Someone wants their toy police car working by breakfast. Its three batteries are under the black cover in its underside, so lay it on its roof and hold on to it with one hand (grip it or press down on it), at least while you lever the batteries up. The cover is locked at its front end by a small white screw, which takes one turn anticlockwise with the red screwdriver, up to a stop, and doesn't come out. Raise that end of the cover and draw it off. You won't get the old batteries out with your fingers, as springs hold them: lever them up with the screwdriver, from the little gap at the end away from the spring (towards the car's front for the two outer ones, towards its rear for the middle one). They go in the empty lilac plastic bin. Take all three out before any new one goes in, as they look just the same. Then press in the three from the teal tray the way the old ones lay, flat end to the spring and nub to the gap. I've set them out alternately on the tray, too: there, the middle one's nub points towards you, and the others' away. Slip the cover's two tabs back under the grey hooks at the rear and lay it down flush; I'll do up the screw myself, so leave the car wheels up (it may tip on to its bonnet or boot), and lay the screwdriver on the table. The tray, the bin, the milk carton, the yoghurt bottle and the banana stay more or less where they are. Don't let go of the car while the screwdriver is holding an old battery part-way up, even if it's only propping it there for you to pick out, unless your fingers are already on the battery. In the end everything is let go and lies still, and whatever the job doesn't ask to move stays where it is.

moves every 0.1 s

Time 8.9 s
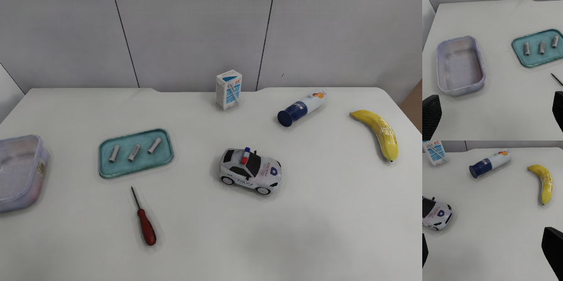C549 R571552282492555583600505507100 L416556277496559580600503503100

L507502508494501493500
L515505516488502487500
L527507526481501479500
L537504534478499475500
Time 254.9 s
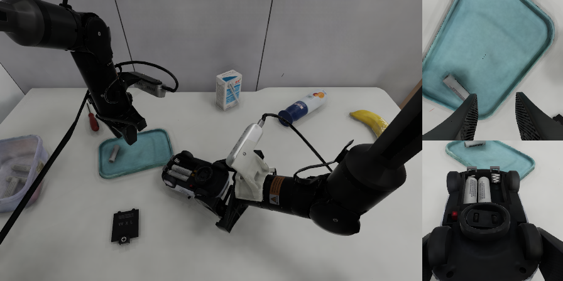C549 R499601312425549545547492588080 L450598340504600493584493447033

L466510518494461507500
L469511516495462507500
L472510514495464507500
L479514509496473505500
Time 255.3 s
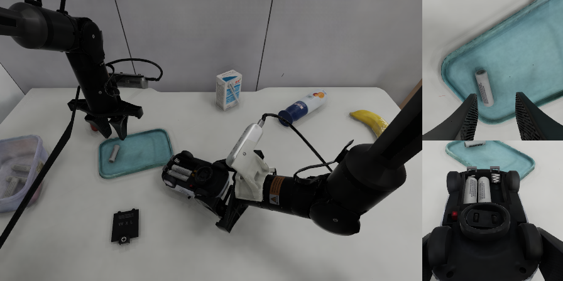C549 R499601312425549545547492588080 L441603345501599490599497486033

L485517505497482504500
L491511502498491502500
L495505502500496502500
L496499503
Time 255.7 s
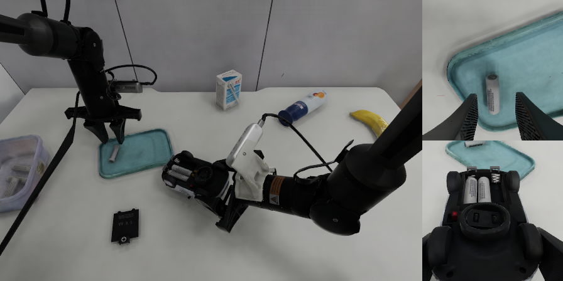C549 R499601312425549545547492588080 L439607345500599486600499497033

L497498503
L497498502
L497498502
L498498502
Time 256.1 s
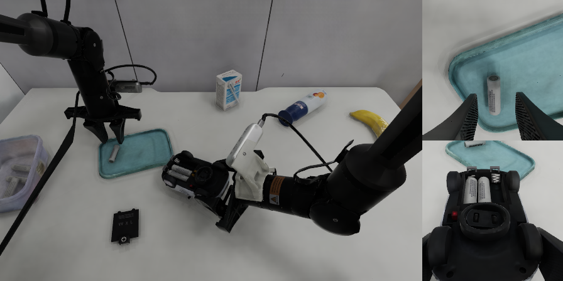C549 R499601312425549545547492588080 L439607345500599487600500498033

L498498501
L499498501
L499498501
L500498501
L500498501
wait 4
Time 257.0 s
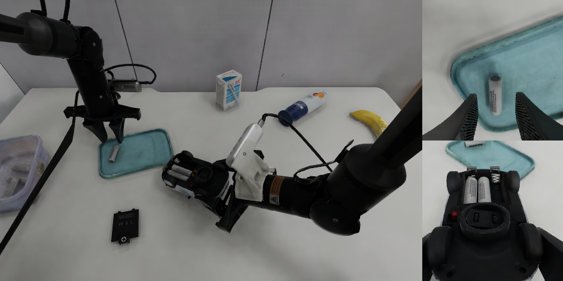C549 R499601312425549545547492588080 L439607346499599487600500498033

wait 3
L500509500499500499493
L499517501498500499493
L499520501
L501520500
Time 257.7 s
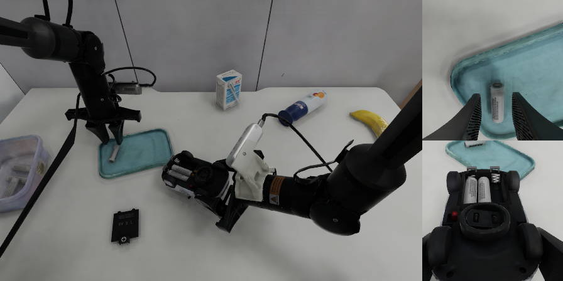C549 R499601312425549545547492588080 L438610346499599487600500498027

L502518499
L502517499
L502513498
L502510496
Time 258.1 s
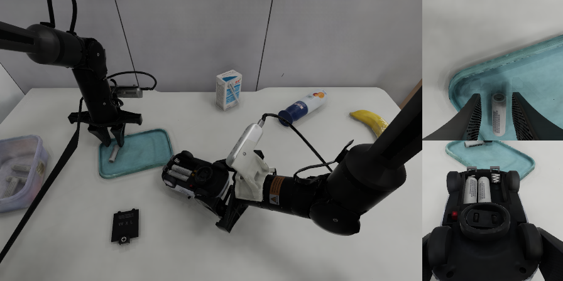C549 R499601312425549545547492588080 L438613347499599487600500498027

L502508496
L502507495
L502507495
L502507495
L501507496
L501505496
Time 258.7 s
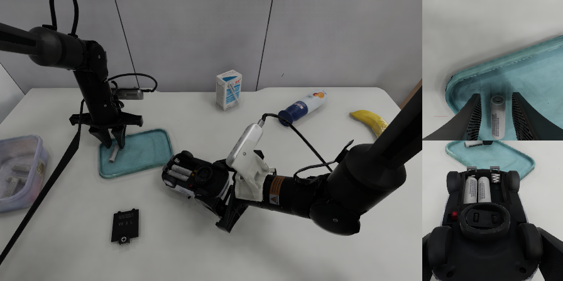C549 R499601312425549545547492588080 L438614347500599486600500498027

L501503497
hold
hold
hold
hold
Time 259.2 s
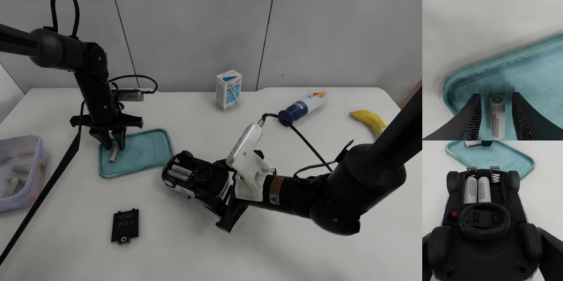C549 R499601312425549545547492588080 L438614346500599486600500498027

L500500500500500500473
L500500500500500500473
L500500500500500500487
L500500500500500500489
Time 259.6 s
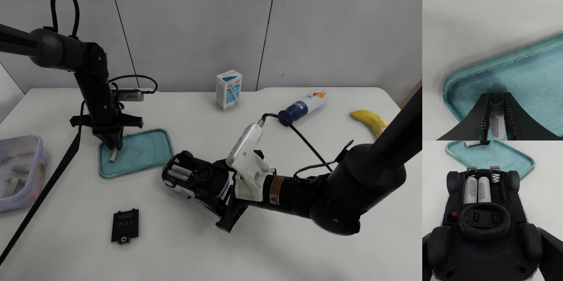C549 R499601312425549545547492588080 L438614346500599486600500498013

L500500500500500500489
L500500500500500500489
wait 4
L500488499
L501477499500502500490
L509473496502512497490
L517471494503522495490
L526472490504532492490
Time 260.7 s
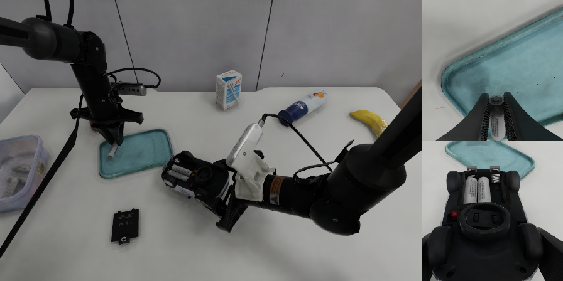C549 R499601312425549545547492588080 L442608346502599489599496483012

L531474485504538491490
L535475482504540490490
L537474482505541489490
L538475482506541489490
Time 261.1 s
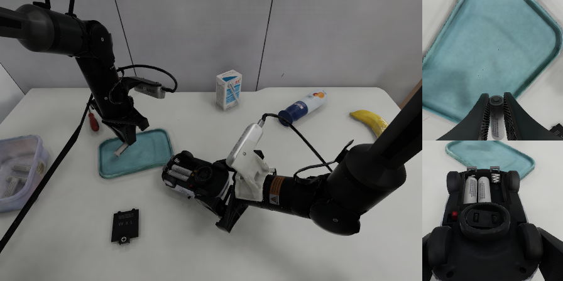C549 R499601312425549545547492588080 L453601340508599490581487442012

L538475482507540488490
L538475481508540488490
L538475481508540488490
L539476482509540488490
